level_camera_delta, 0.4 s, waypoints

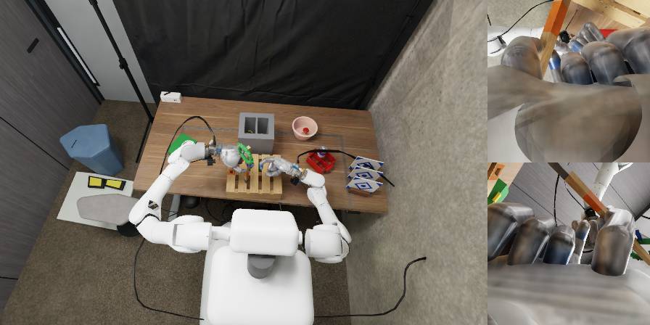R 104 1122 565, -82 -11 -56, 57 -6 -82, 29, tips -48 -150 218, -49 -198 219, -19 -163 136, 2 -167 131, 22 -172 125. L 21 1072 546, 51 67 -54, 73 0 69, 11, tips -38 151 212, -40 187 216, -11 152 137, 10 155 132, 31 158 127. Camera 1379, 0 88 48, 100 -1 0

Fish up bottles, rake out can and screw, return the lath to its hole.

R476498496497497512501t500499500i500500500 L508494496500505499489t500500500i500500500
